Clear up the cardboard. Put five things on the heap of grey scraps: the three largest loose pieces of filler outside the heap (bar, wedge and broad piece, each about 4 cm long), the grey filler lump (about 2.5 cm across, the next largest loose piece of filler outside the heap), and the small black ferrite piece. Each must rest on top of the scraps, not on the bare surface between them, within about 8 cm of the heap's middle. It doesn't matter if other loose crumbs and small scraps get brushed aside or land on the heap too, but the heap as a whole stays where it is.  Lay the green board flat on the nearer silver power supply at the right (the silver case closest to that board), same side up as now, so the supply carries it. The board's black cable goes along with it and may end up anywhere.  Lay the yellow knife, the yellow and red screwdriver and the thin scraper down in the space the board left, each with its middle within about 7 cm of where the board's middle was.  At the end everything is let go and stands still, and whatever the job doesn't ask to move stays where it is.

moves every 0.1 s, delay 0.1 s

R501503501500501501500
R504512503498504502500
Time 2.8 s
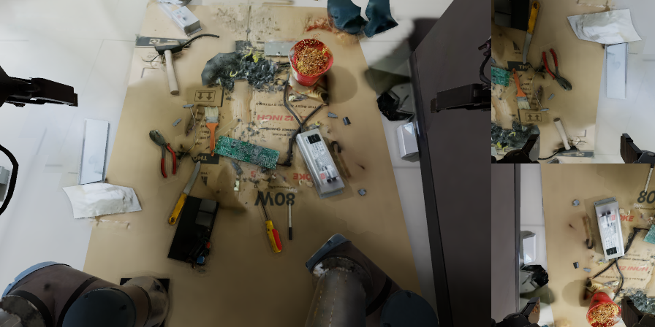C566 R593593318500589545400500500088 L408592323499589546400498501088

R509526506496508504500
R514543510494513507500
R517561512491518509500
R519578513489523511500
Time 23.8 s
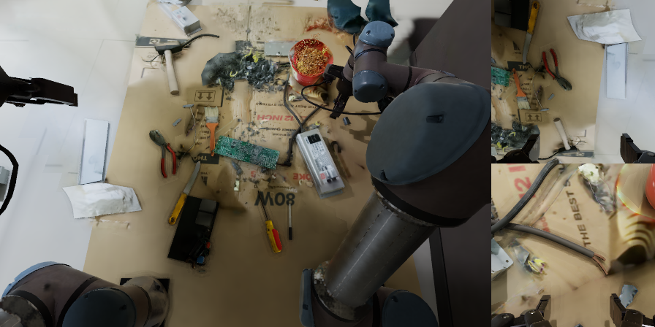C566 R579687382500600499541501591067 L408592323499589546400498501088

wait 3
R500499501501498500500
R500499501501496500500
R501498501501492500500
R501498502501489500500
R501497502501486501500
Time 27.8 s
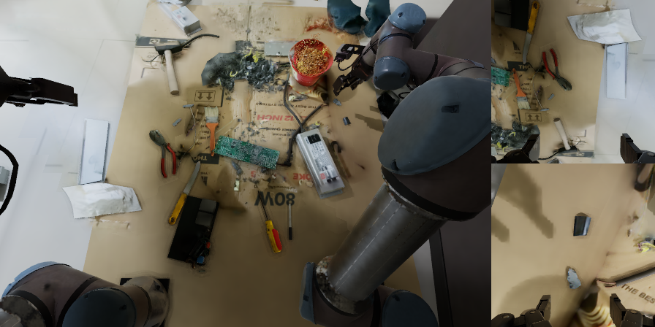C566 R585676396488598515409496459067 L408592323499589546400498501088

R503497504504481498500
R502498503503484499500
R502499502502488499500
R502499502502491499500
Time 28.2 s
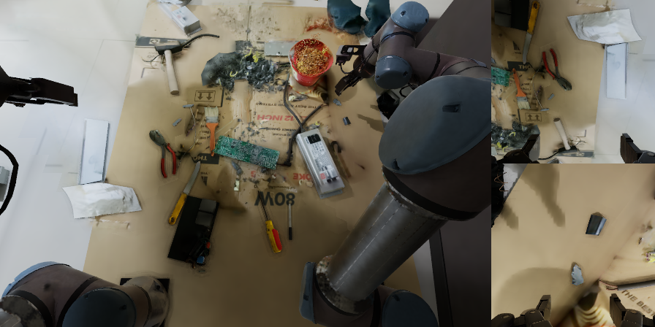C566 R585675397488598516417499444067 L408592323499589546400498501088

R502499501501495499500
hold
hold
hold
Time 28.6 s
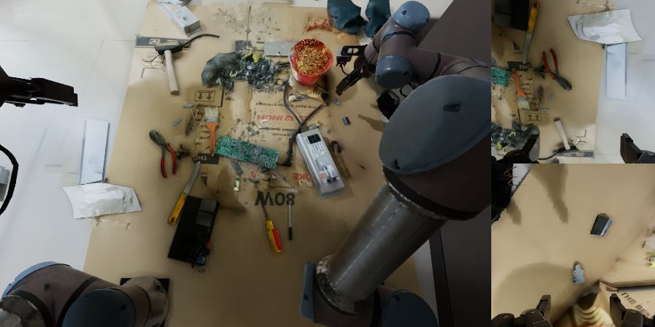C566 R585675397487598516421500439067 L408592323499589546400498501088

hold
R501505499500501500480
R500510497500502500480
R500516496500502500469
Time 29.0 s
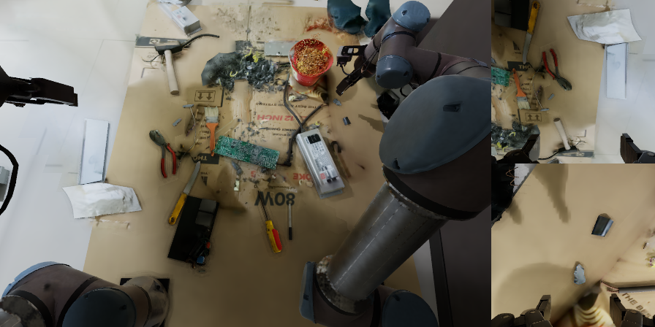C566 R586675397488598517421500439067 L408592323499589546400498501088

R499522496499502501469
R499524497500501501482
R499521498500501501489
R499521498
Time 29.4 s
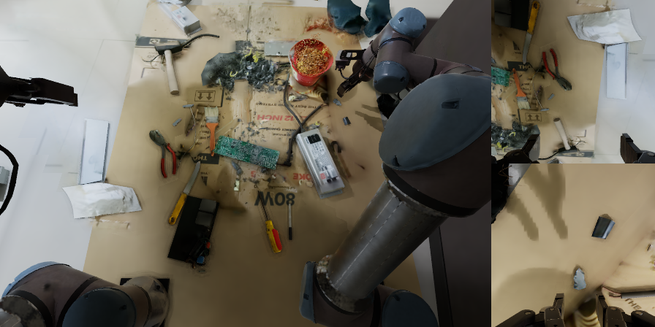C566 R586679397488598517420500440037 L408592323499589546400498501088

R499521498
R499522499
R499523499
R499524499
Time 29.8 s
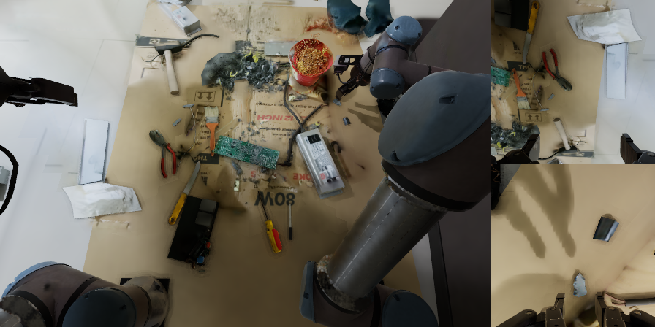C566 R586684397487598517420500440036 L408592323499589546400498501088

R499524499
R499522499
R499520499
R499517499
